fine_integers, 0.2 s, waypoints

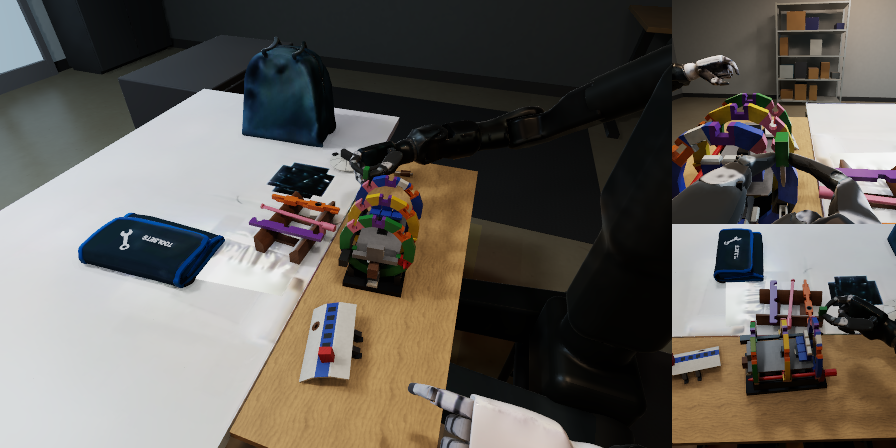R 503 -52 140, -10 99 0, 99 10 0, 8, tips 9 96 175, 10 126 185, -6 89 119, -24 94 123, -44 99 121. L 298 366 146, 79 -36 -50, 61 39 69, 37, tips -14 98 176, -12 157 180, 3 103 116, 23 104 115, 41 111 118. Camera 312 608 570, 28 -72 -63, -93 -36 0
50349,-5157,13958,-11358,-12520,-11336,828,942,9585,17477,975,12642,18461,-582,8914,11871,-2410,9408,12342,-4385,9857,12142,29808,36637,14590,13060,16510,2948,3705,-1367,9785,17617,-1241,15704,18001,340,10345,11618,2256,10382,11527,4063,11145,11776

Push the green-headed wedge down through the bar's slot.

50252,-4698,12660,-11357,-12628,-11195,0,941,9575,17481,975,12646,18463,-581,8916,11867,-2408,9410,12327,-4384,9858,12139,29824,36629,14595,13112,16440,2937,4134,-1359,9903,17599,-1237,15555,17985,340,10345,11617,2256,10382,11526,4063,11145,11775
